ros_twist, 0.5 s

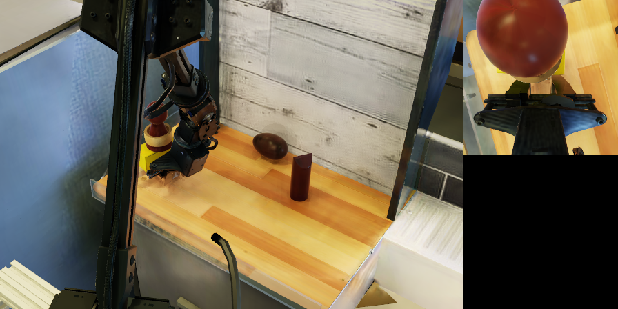R 316 228 20, 9 39 -92, 97 -24 -1, 27. Camera -185 -262 601, 62 48 -62, 61 -79 0

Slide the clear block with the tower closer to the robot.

twist: {linear: {x: -0.013, y: -0.045, z: 0.000}, angular: {x: 0.01, y: -0.02, z: 0.02}}
gripper: {position: 0.021}
